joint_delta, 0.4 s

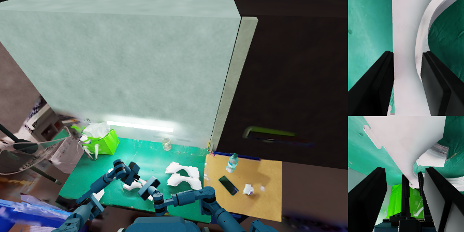R joints 148 -112 -4 81 20 -77 57, 415 169 157, 53 41 -74, -72 68 -14, 35. L joints -121 -76 141 -111 -39 104 52, 466 237 122, 7 -21 -97, -90 42 -16, 22. Camera -45 -48 1334, 69 0 -72, -2 -100 -1

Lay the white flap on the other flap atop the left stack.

R502512588596708305375497 L539539437453544522358487
